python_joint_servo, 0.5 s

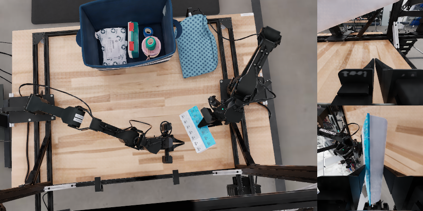R joints 58 38 28 -28 24 125, -169 -273 177, -39 72 -57, -1 -63 -78, 39. L joints -25 149 107 20 -19 -7, -227 -184 63, -5 -93 -35, -100 6 -1, 0. Camera -298 -73 1479, 18 -2 -98, -9 -100 0
right.servo_j([1.018, 0.669, 0.488, -0.491, 0.413, 2.188])
right.gripper.move(0.039)
left.servo_j([-0.429, 2.606, 1.867, 0.356, -0.339, -0.130])
left.gripper.move(0.000)

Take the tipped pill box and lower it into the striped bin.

right.servo_j([0.898, 0.729, 0.591, -0.515, 0.427, 2.132])
right.gripper.move(0.000)
